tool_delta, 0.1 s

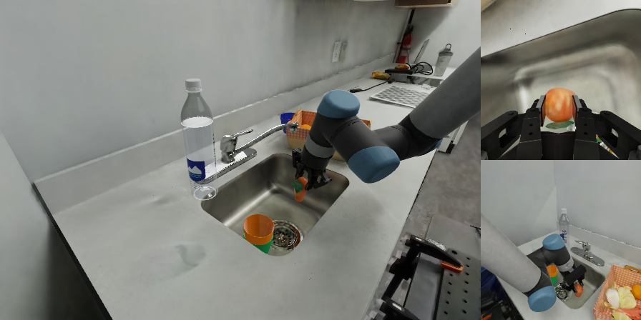R 187 417 588, -6 93 37, 55 33 -76, 31. Camera 552, -1 50 86, 100 1 0

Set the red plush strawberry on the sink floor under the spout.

R487497519500500500469
